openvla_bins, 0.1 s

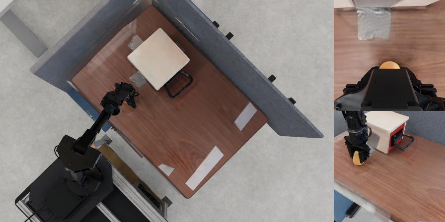R -135 -47 1377, 0 4 100, 66 75 -3, 30. Camera 1398, 0 -4 -100

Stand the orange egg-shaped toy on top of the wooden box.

128 128 122 127 127 128 0
